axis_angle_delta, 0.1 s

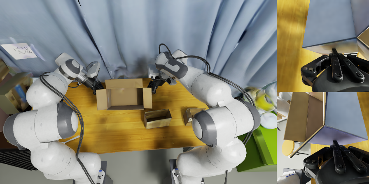R 423 -54 269, -32 57 -75, 91 -2 -40, 0. L 427 199 272, -29 -64 -71, -92 -2 40, 0. Camera -134 10 1202, 53 -2 -85, -2 -100 0

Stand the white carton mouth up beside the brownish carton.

right position: -2.2 7.8 0.4; rotation: 0.13 0.99 -0.03 18.4
left position: -2.8 4.5 0.0; rotation: -0.05 1.00 -0.03 18.4; gripper: 0.0
